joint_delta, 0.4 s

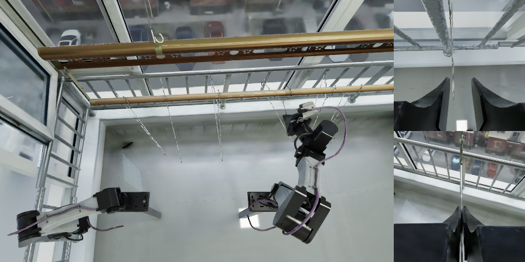R joints -30 60 24 16 -47 -15, 315 -354 150, 92 32 -24, 33 -94 0, 2. L joints 111 170 50 83 16 10, -96 678 -254, -1 81 -58, 100 3 3, 30. Camera -119 -6 1031, 39 1 -92, 0 -100 -1

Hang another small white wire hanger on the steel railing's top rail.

R468450565347478464498 L505371365465597578501
